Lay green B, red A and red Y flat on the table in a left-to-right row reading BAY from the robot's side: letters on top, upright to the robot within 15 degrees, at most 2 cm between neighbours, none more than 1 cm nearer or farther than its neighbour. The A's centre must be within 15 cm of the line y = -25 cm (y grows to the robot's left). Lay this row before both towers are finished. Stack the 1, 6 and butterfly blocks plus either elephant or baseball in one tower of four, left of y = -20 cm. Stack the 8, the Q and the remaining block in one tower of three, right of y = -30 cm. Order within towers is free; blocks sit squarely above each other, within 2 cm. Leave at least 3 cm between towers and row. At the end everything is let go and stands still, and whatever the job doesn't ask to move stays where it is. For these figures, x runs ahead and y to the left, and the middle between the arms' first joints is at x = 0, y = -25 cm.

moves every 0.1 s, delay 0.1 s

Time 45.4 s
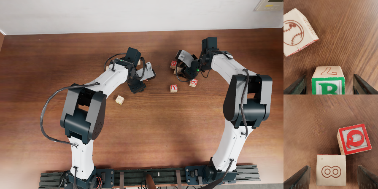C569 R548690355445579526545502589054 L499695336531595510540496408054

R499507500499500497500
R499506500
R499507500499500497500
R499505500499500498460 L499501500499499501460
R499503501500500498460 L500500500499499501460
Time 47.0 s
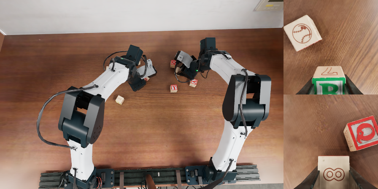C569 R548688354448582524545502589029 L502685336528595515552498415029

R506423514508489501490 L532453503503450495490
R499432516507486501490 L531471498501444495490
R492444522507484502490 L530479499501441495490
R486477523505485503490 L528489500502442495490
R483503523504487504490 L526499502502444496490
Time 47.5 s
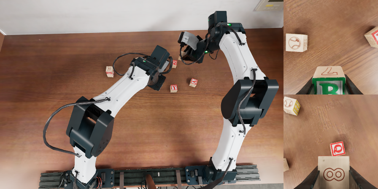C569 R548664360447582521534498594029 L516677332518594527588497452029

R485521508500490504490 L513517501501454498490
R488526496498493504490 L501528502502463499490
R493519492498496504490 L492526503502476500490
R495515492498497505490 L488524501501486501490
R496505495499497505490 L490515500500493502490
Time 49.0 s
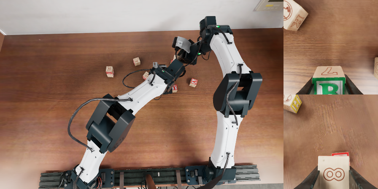C569 R544675361442581512524503597029 L521689329500595532600499502029

R502496501
R502496501
R501495501
R501494501
R501495501
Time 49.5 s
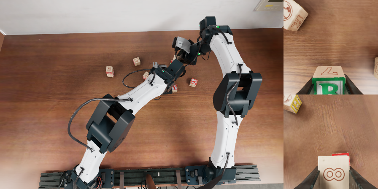C569 R544676361442581512524503597029 L520689329500595532600499502029

R501495501
R500501505501497500490 L500503501
R500508508501493500490 L500506502
R499516512502493501490 L501510502
R498532511499493501490 L502512503
R499537505496496501490 L501514502
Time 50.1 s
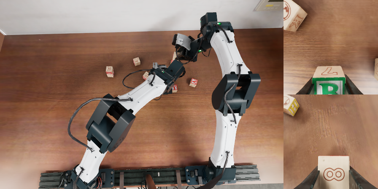C569 R543675365441580512518498598029 L521691329501595532600498502029

R499533505497497501490 L501515502
R500523503 L500512502
R500519503 L500510501
R500517503 L500507501
R500517503 L500506501
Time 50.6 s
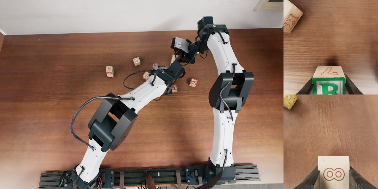C569 R543680365441580509516500599029 L521693329501595532600499502029

R500517503 L500506501
R500517503 L500506501
R500516503 L500505501
R500516502 L500502501
R501513501
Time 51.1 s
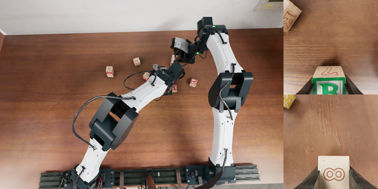C569 R543681365441580509515501599029 L521695329500595531600499502029

R501507501
R501502501500500501526 L500500501499500499526
R500499500500500500526 L500500501499500499526
R500500500500500500521 L500499501499500499521
L502499500
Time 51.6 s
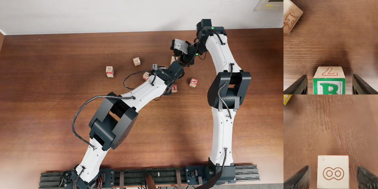C569 R543684366440580508515502599053 L520695330500595531600499502054

L503499499
L502499500
L505486504502501498500
L508473507505501496500
R500487502503500500500 L507457510507500494500
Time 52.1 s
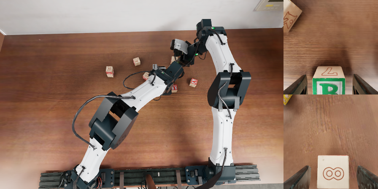C569 R543684366440580508515502599053 L521695330501595531600498502054

R500475505506500500500 L506444511509499493500
R501463501505502499500 L497433523510496495500
R503452497504504499500 L489426536511493497500
R508451485502515495500 L474437553516488499500
R512453475499525491500 L463453563519485501500
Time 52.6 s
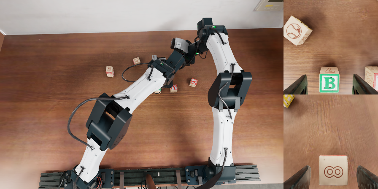C569 R543679365441580511518500598053 L519678339503593538600494507054

R519462466494537488500 L454473564519483504500
R523474465491545486500 L454485566520483505500
R523488464487550486500 L456498560516484507500
R522495465485552486500 L457504555513486508500
R524496467484554486500 L468520536509490507500
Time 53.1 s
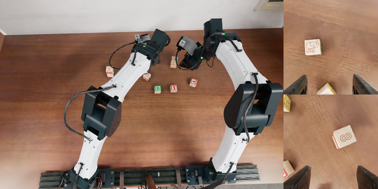C569 R550669353463589527562502578053 L502675365490583556596494527054

R526495470485555487500 L477534517504494507500
R528493471486556489500 L486534501500497507500
R528490472487556490500 L491534494497498507500
R528494471486555492500 L494521494498499505500
R528498471486554493500 L496509496500499504500
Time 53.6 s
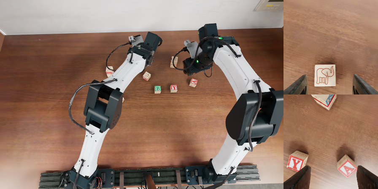C569 R557671342489598517597506525053 L496686370483580557595497532054

R524506482489550495500 L496503497501499503500
R523515490490547496500 L497501498
R517526498492537497500 L497501497
R514534501492529497500 L497500498
R509530497494518496500 L498499498
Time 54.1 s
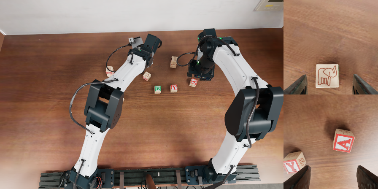C569 R562678338496600504597505474054 L495687369482580557595499532054

R507524495496511496500 L500497499
R507514493498506496500 L501497499
R508511491497504496500 L502496500
R507508492497503496500 L502496500
R507507493498503496500 L503496500
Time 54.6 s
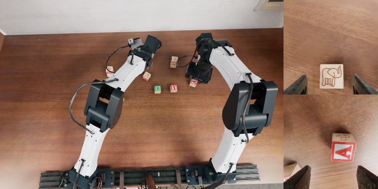C569 R562683338496600503594505468054 L494688369480580557594500533054

R507507493498502496500 L502496500
R507507493498502496500 L502496500
R507504494498502496500 L501496500
R506502497499501497500 L500496501
R504501499 L500496501
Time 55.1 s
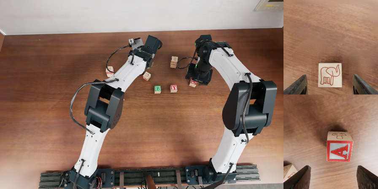C569 R563684337498600501594502466054 L495688369480580557595500533054

R502500499 L500496501
L500496501
L500496501
L500496501
L500496500
L500496501
L500497500
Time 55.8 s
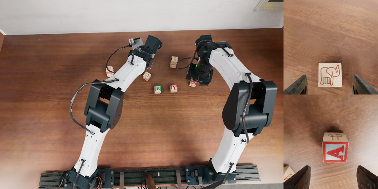C569 R564684337500600501594501466054 L495687369480580557595500533054

hold
hold
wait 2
R502506502 L500508501
R504513504 L500514502499501500500
R505519505 L499521503
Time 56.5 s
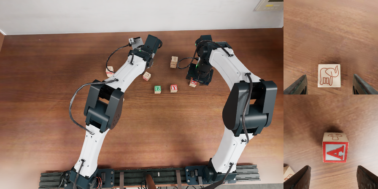C569 R564685337500600502594501466054 L495686370481579558595499533054

R505523504 L498527502496501500500
R503520503 L496531501495500500500
R502517503 L496535501495500500500
R502512503 L497536501495500501500
R502509502 L495537499494500502500
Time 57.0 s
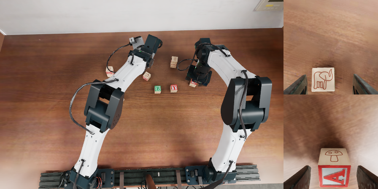C569 R565692339500600501593501465054 L497687371483578560595496531054

R501506501 L494534499494500502500
R501505501 L495530499495500501500
R501504501 L495528500495500501500
R501504500 L494528499495499501500
R501504500 L494528499495499502500
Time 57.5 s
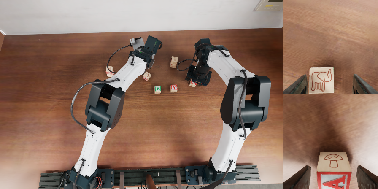C569 R566693339500600501594501465054 L497690371483579559595497531054

R501504500 L495523499496499501500
R500503500499499500460 L498512500498500500460
R500502500499499500460 L500500502500500499460
R500500500499500500468 L501497502501500500468
R499500501500500500472 L501496502501500500472
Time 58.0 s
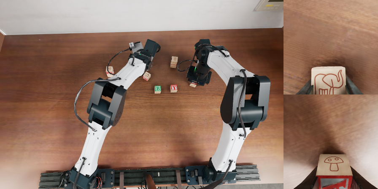C569 R566693339500600501594500466029 L495697370482581555595500531029

R499500501500500500472 L501496502501500500472
R500500501500500500472 L501496502501500500472
R499489506503500501490 L502484505503500499490
R499478511506500501490 L504473508505500498490
R498463513509502501490 L503463507506500497490
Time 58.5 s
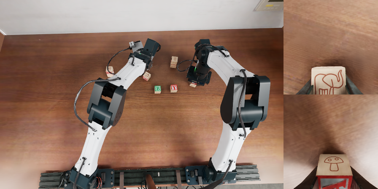C569 R566693339500600501594501466029 L496694372483580557595498531029

R497449512511503501490 L501456503506500498490
R490436509510513502490 L498437501505503498490
R482425510510523502490 L497415503506505498490
R470432507509535503490 L486412495505510498490
R457446500507542503490 L475421485502514499490
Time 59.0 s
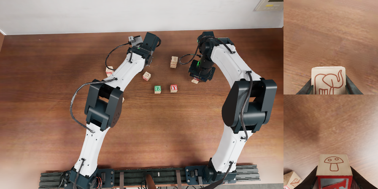C569 R563678340500600502587501451029 L495679372485580558596498527029

R451462492505547504490 L458442471499517501490
R450470490505551504490 L450462464498520502490
R451475488505553504490 L447481461498521502490
R451478484504554504490 L447489459498523501490
R452487481503551503490 L454499461499521501490
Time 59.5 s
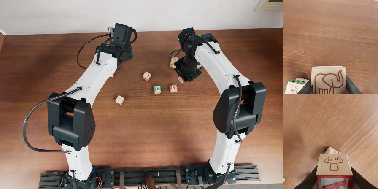C569 R546674337501600502554501416029 L474664362495580560599498512029

R453497478501548503490 L461506464499519501490
R468512481500538502490 L480521474498516500490
R481523486500529501490 L496532482497513500490
R494520490500519501490 L505529488498509499490
R496514493500511500490 L506523489498506499490
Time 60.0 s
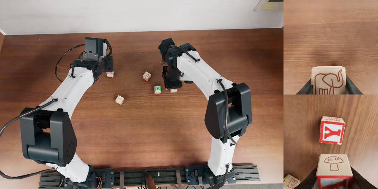C569 R534681331502600500511500401029 L459670354503580560600499497029

R496505495500506501490 L505516490497504499490
R495501496500503501490 L505513491497503499490
R495500496 L505511491497502499490
R495500496 L504511491497502499490
R495499496 L504511491497502499490
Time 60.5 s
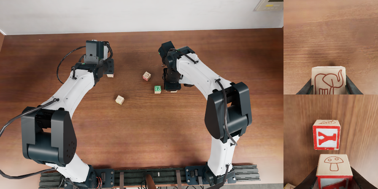C569 R534684330502600500505500400029 L460671354505579560600499494029

R495499496 L504511491497502499490
R496499497 L503508494
R497498498 L502504497
R498497500 L501501499
R499497500
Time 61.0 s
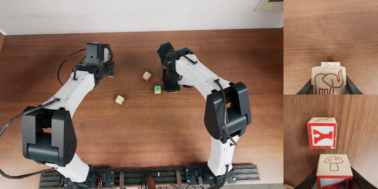C569 R533684329502600499504499400029 L461674352506581558600498492029

R499497501
R500497501
R500497501
R500497501
R500497501
R500497501
R500497501
R500497501
R498504503 L500504500
R497510505 L500509501
R497517505 L501513501499500501490
R497523503499500498490 L501517502
